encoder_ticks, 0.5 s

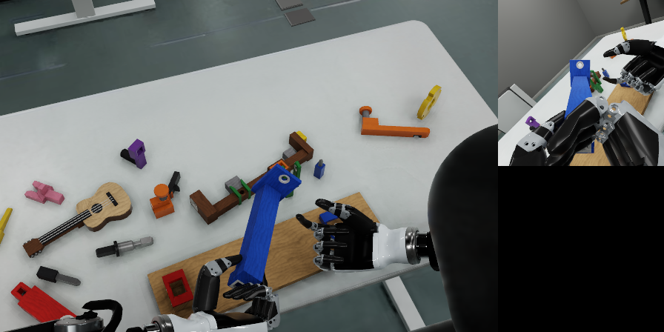R joints 59 -37 -19 96 59 18 10, 375 -31 136, 75 52 42, 16 46 -87, 46, tips -47 118 180, -50 183 196, -52 124 145, -72 130 134, -91 136 124. L joints -41 58 -12 -114 -103 18 25, 293 90 166, 86 -46 -24, -51 -68 -53, 31, tips 51 110 186, 55 177 196, 55 125 144, 76 130 135, 96 133 126. Camera -14 172 858, 56 -15 -82, -26 -97 0
2724,1622,1833,3140,2718,2250,2167,46,-47,118,180,-50,183,196,-52,124,145,-72,130,134,-91,136,124,1578,2702,1914,751,874,2253,2337,31,51,110,186,55,177,196,55,125,144,76,130,135,96,133,126

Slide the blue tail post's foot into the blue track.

2668,1688,1847,3122,2752,2258,2228,51,-46,118,180,-50,183,196,-52,124,145,-72,130,134,-91,136,124,1578,2702,1914,751,874,2253,2337,0,51,110,186,55,177,196,55,125,144,76,130,135,96,133,126
